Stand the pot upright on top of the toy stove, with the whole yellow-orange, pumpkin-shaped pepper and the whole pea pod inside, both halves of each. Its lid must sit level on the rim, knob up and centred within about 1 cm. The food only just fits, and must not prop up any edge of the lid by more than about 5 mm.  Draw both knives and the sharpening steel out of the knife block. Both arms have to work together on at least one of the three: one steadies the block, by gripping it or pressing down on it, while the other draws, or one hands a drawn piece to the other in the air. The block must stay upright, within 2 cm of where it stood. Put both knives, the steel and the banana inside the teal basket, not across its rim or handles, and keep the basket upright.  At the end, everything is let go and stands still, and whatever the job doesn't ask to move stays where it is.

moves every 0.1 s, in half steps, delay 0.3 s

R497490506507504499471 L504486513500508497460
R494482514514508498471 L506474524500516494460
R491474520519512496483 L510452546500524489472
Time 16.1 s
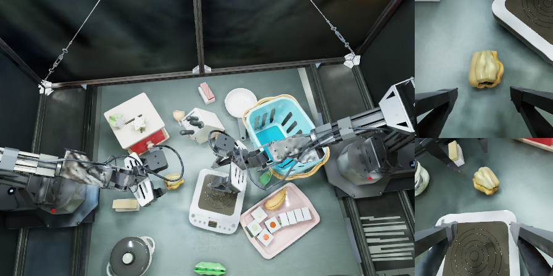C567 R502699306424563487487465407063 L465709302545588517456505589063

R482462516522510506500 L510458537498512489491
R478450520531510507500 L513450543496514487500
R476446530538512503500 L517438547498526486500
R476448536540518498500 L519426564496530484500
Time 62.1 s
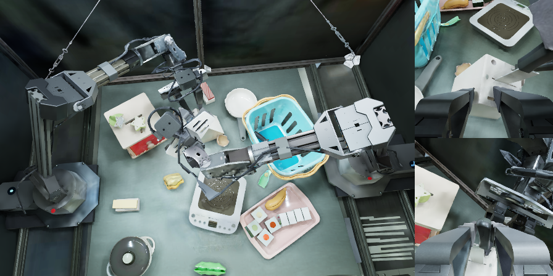C567 R478668345456538582433546442015 L492691352538569439587495549022

R477472472497498497490 L497512500
R484482474500498492490 L497512500
R492488477500498489490 L497512500
R495502483500498492490 L497512500
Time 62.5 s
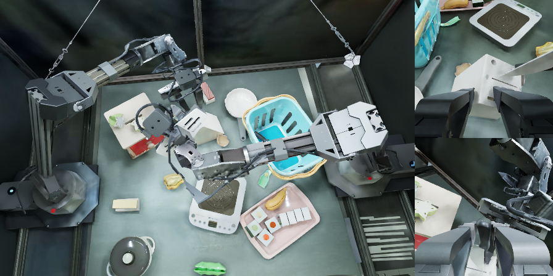C567 R474660343457538582433547442015 L492691352538569439587495549022

R498508489 L497512500
R496512490 L497512500
R496512490 L497512500
R496512490 L497512500
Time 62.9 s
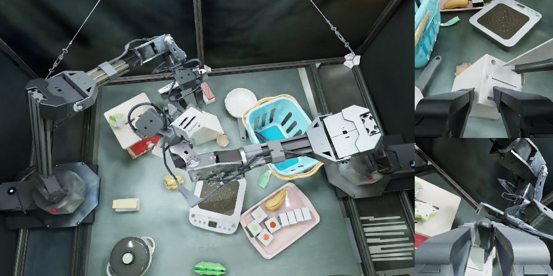C567 R474658342459540582434550443015 L492691352538569439587495549022

R496512490 L497512500
R496512490 L497512500
R497512491 L497512500
R499510493 L497512500
R499508496 L497512500
R500504497 L497512500
L497512500
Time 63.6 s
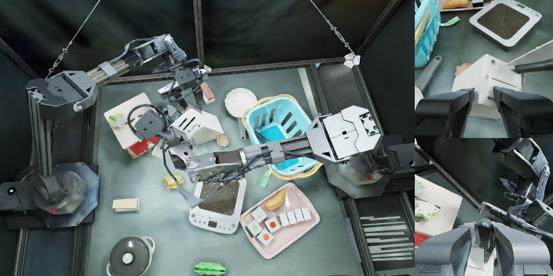C567 R474659341458540582435550442015 L492691352538569439587495549022

L497512500
L497512500
L497512500
R518480499499502501490 L497512500
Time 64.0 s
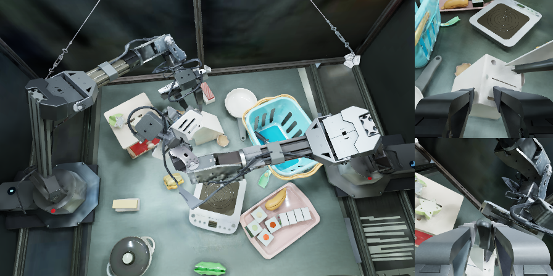C567 R474659341458540582436550442015 L492691352538569439587495549022

R537458501496500501490 L497512500
R560450494486502500490 L497512500
R577448488479504498490 L497512500
R584462482475504493490 L497512500
R566472485480502494490 L497512500
R564468489480504494490 L497512500
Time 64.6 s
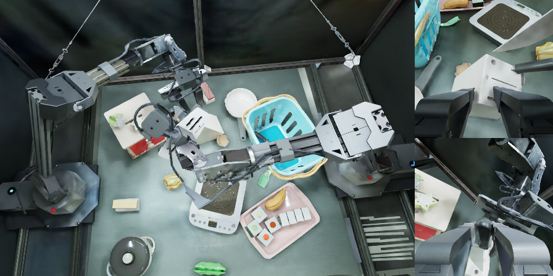C567 R481656339460546579436548440015 L492691352538569439587495549022

R570464490479504492490 L497512500
R581456490476504492490 L497512500
R560464491482502495490 L497512500
R562476496482502495490 L497512500
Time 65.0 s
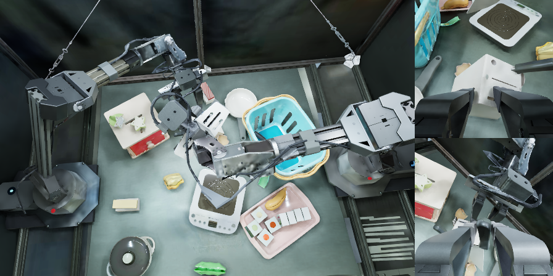C567 R493653337465558574436543436015 L492691352538569439587495549022

R572486498478504494490 L497512500
R585486500473504492490 L497512500
R561488503482504495490 L497512500
R559504510482504492490 L497512500
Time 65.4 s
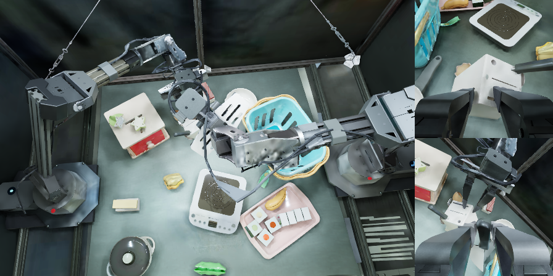C567 R504649335469568566436537432015 L492691352538569439587495549022

R565524513478504491490 L497512500
R576532517473506489490 L497512500
R552520514482504495490 L497512500
R545532516483502494490 L497512500
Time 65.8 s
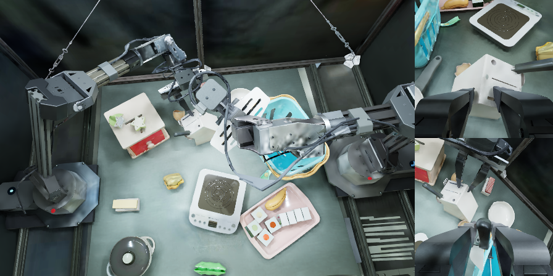C567 R516650334474578557437531429015 L492691352538569439587495549022

R546548517482502492490 L497512500
R552558523479504492490 L497512500
R540544520483504494490 L497512500
R539546518483502494490 L497512500
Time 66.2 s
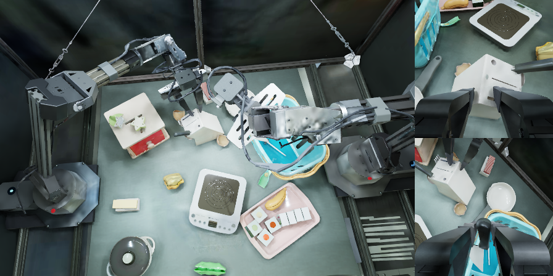C567 R525656336479585548436525427015 L492691352538569439587495549022

R542556518480502494490 L497512500
R549564523479504492490 L497512500
R536548518483502494490 L497512500
R538548517483502494490 L497512500
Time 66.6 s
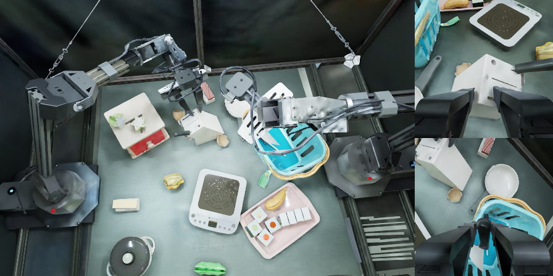C567 R532664339483590540435520427015 L492691352538569439587495549022

R542556516480502494490 L497512500
R547566519478504494490 L497512500
R536550515483504494490 L497512500
R536550515483502494490 L497512500
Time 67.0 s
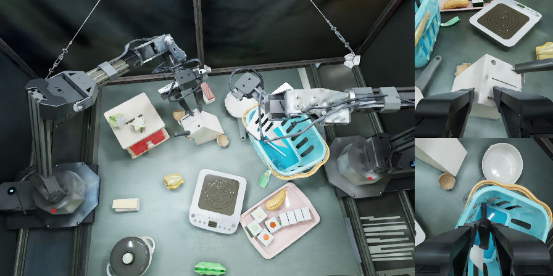C567 R540675342487595529435514426015 L492691352538569439587495549022

R541558514480502494490 L497512500
R547566519478504494490 L497512500
R536550515482504495490 L497512500
R522556509482504492490 L497512500
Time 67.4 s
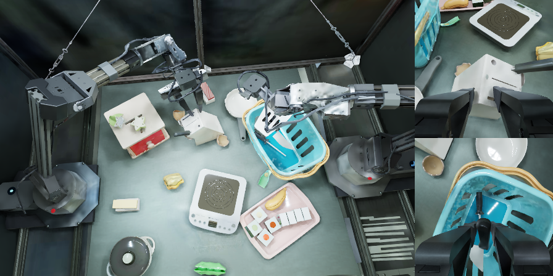C567 R548684344492598519434509425015 L492691352538569439587495549022

R514570503479504492490 L497512500
R515586505476504489490 L497512500
R511564503482504492490 L497512500
R518560499485504487490 L497512500
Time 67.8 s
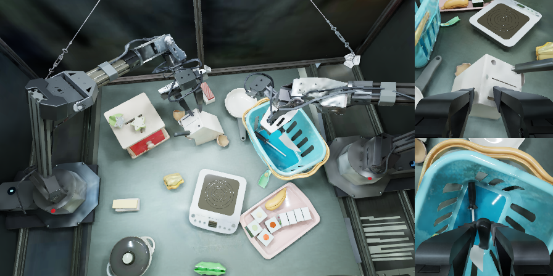C567 R553694346495600509432503427015 L492691352538569439587495549022

R527568494488502481490 L497512500
R523572492489500485490 L497512500
R510568493489500494490 L497512500
R493544501493500504490 L497512500
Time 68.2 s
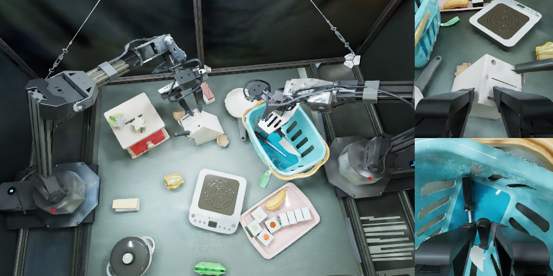C567 R555703347501600501431501428015 L492691352538569439587495549022

R480524508498502510490 L497512500
R487514507500502506490 L497512500
R497510503 L497512500
R503510500497500500515 L497512500
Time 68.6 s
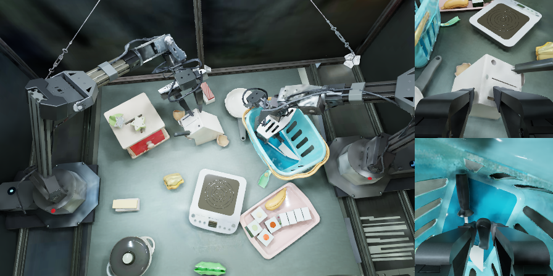C567 R555712346501600498431499428015 L492691352538569439587495549022

R504510499497500500515 L497512500
R506508500497500497512 L497512500
R506508500 L497512500
R506508500 L497512500
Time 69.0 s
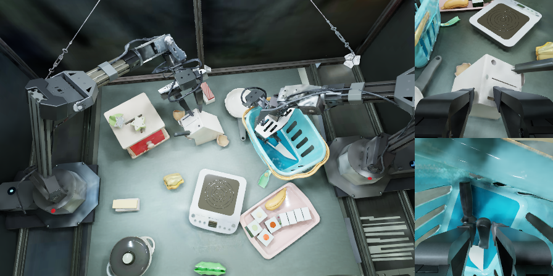C567 R553712347499600499431498428022 L492691352538569439587495549022

R504508502 L497512500
R504508502 L497512500
R504508502 L497512500
R504508502 L497512500
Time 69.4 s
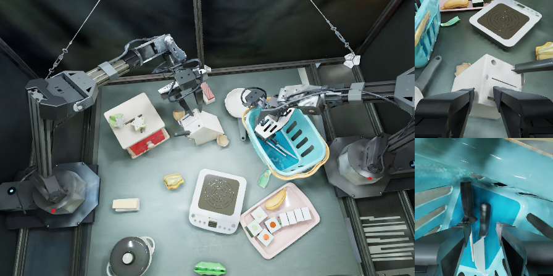C567 R553712347499600499431498428029 L492691352538569439587495549022

R488480508501500507500 L497512500
R473450515505500514500 L497512500
R486412508507488507500 L497512500
R506388497510478496500 L497512500
R488388490513468493500 L497512500
R454394486516464496500 L497512500
R417408484518462499500 L497512500
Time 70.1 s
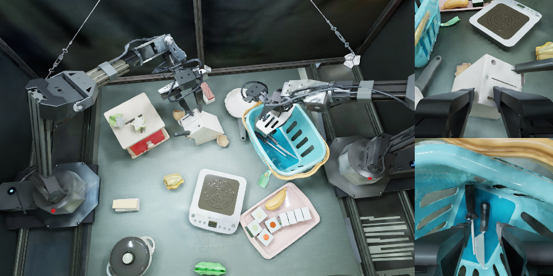C567 R553700348497600502434500425029 L492691352538569439587495549022

R399420482518464502500 L497512500
R399446482516466502505 L497512500
R406464484516470502505 L497512500
R411474487513474502500 L497512500
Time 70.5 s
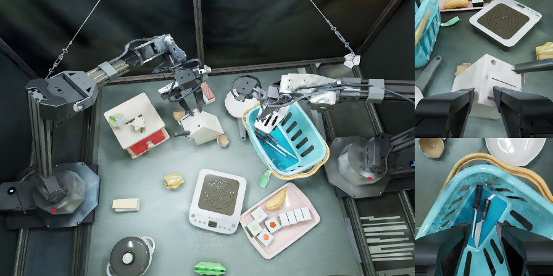C567 R544685345498599511450509414029 L492691352538569439587495549022

R439484491508482500500 L497512500
R439492491508484500500 L497512500
R428498491510480502500 L497512500
R414500484511476500500 L497512500
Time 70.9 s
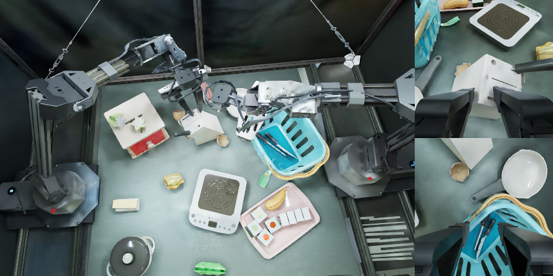C567 R528679342494598520466517408033 L492691352538569439587495549022

R438498489507482502500 L497512500
R438500489507484502500 L497512500
R427502489510480502500 L497512500
R413504486510476502500 L497512500
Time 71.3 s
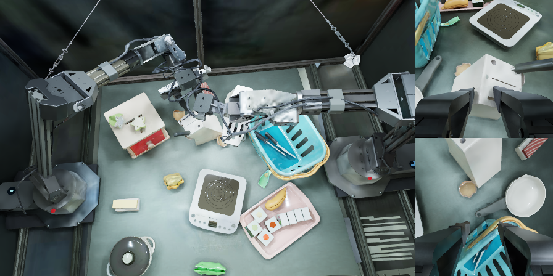C567 R517679339492596525476523406033 L492691352538569439587495549022

R440502488507484502500 L497512500
R440500488508484503500 L497512500
R427500489510480502500 L499510501
R414500484511476503500 L497512500
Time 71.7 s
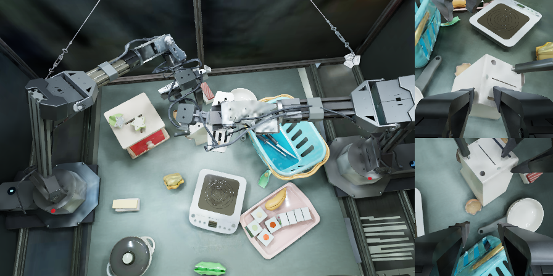C567 R506680337489595529486528405033 L492691352538569439587495549022

R441498487507484502500 L497512500
R442498488507484502500 L497512500
R438502492508482503500 L497512500
R437502491508482503500 L497512500
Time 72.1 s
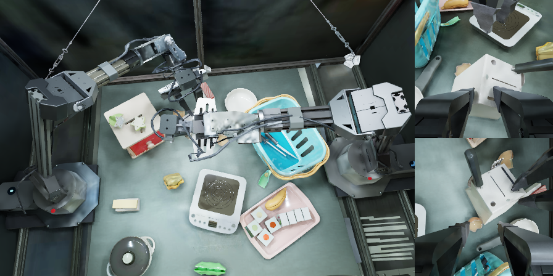C567 R495681335486593533496533406033 L492691352538569439587495549022

R442500491507484504500 L497512500
R463496493504490502500 L497512500
R476502503504492502500 L497512500
R481506509503492503500 L499510501
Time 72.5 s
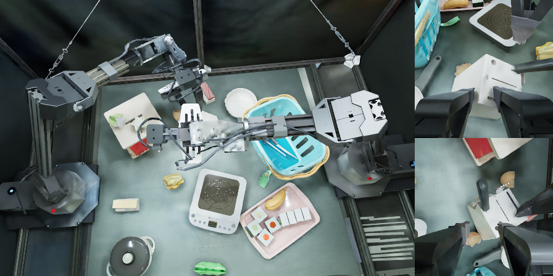C567 R486683334482591537505538408033 L492691352538569439587495549022

R483510511503492503500 L499510501
R485510511503492500500 L497510500
R491516511503494500500 L497512500
R494512511503494500500 L497512500
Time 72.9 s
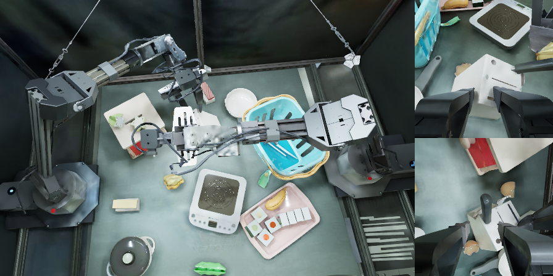C567 R482684333480590538508540409033 L492691352538569439587495549022

R494504508 L497512500
R497496506 L499510501
R498490504 L499510501
R497488503 L497512500
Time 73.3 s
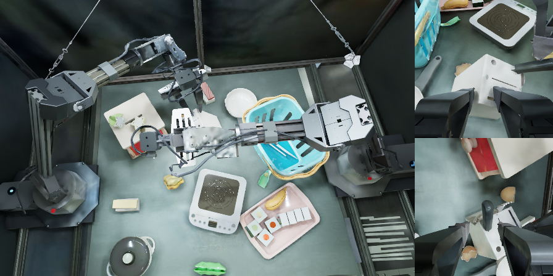C567 R481686334479590538511541410033 L492691352538569439587495549022

R496488504 L497512500
R493488504 L497512500
R493490504 L497512500
R494490503 L497512500
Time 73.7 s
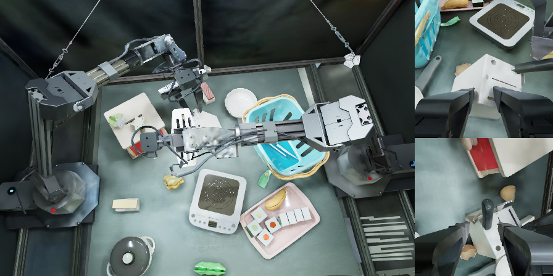C567 R482686334480590539512541410033 L492691352538569439587495549022

R494490503 L499510501
R494490503 L497512500
R494490505 L497510500
R494490505 L497512500
R496492504 L497512500
R497494503 L499510501
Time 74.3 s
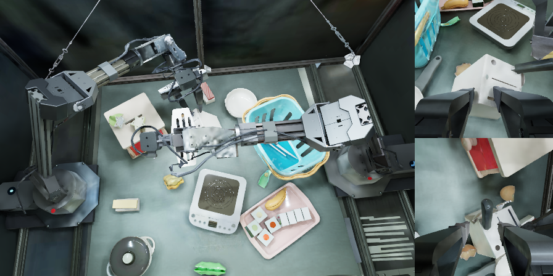C567 R482686334480590539512542410033 L492691352538569439587495549022

R497498503 L497512500
R498498504 L497512500
R498496504 L497512500
R500496503 L499510501
R500496503 L497512500
R500496503 L497510500
R500496503 L497512500
R500496503 L499510501
R498498504 L499510501
R498498504 L497512500
L497512500
L497512500
L497510500
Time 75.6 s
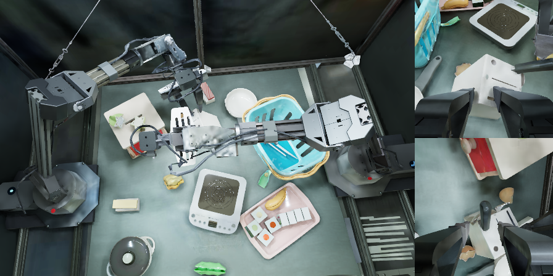C567 R481685334478590538512541410033 L492691352538569439587495549022

L497512500
R503516506 L499510501
R504530507500500497500 L499510501
R501544516 L497512500
R498550518 L497512500
R494540517500502500500 L497512500
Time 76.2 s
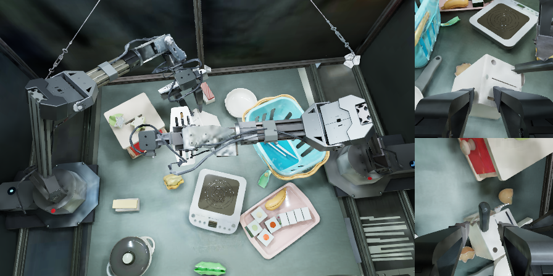C567 R481686335478590538512541410033 L492691352538569439587495549022

R491524514500502503500 L497510500
R496514507 L497512500
R501514504 L497512500
R503512503501502499466 L497512500
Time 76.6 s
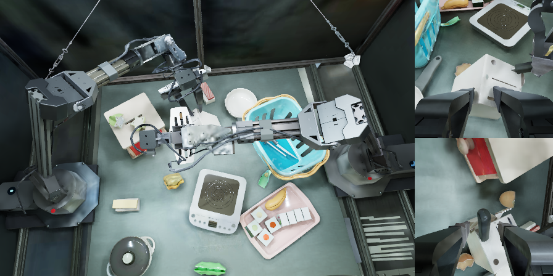C567 R479690337477590538512541410033 L492691352538569439587495549022

R503510500501502499466 L499510501
R503512500501502499480 L497512500
R504512502500502497486 L497510500
R504512502500502497486 L497512500
